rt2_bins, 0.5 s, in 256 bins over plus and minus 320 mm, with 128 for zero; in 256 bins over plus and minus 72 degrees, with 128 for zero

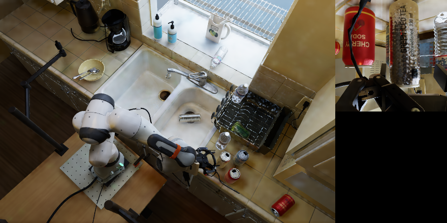R 339 -515 130, 72 -54 -43, 60 80 1, 72. Camera -112 -551 1417, 35 29 -89, 64 -77 0

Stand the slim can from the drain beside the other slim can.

0 148 164 115 155 140 136 23
